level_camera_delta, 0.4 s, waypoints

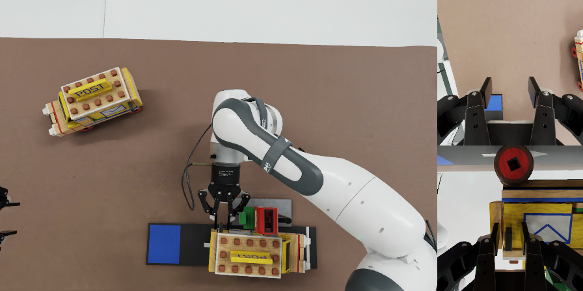R 26 762 -92, -6 26 -96, 100 0 -7, 29. L -400 587 -57, 0 100 0, 2 0 100, 52. Camera 878, 2 99 15, 100 -2 0

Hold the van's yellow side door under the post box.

R499500503500500500471 L500500500500500500499
